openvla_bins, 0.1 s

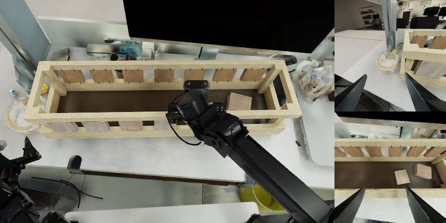R 78 -16 732, -6 -33 94, 100 -3 5, 87. L -481 103 726, -31 -70 64, 95 -26 17, 86. Camera 892, 3 -46 -89

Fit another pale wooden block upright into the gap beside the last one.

132 125 132 122 129 128 255 128 128 128 128 128 128 255
